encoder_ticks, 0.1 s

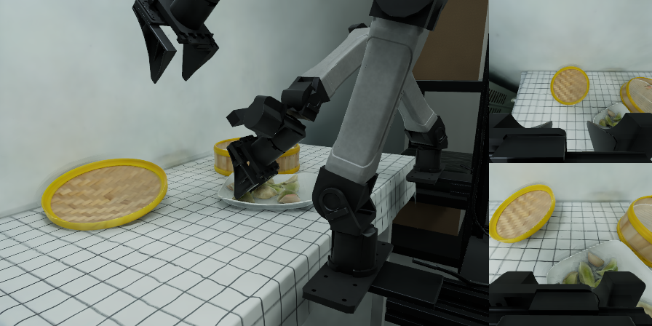R joints 65 133 100 -28 44 53, 305 124 32, 78 1 -63, 1 -100 -1, 43. L joints 0 74 84 -51 1 0, 333 303 290, 75 -2 -66, -1 -100 2, 72. Camera -154 813 303, 54 -81 -24, -83 -55 -1
2785,3563,3183,1724,2552,2651,43,2047,2893,3004,1465,2060,2046,72

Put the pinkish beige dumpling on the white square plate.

2784,3538,3173,1731,2556,2647,43,2047,2893,3004,1465,2060,2046,73
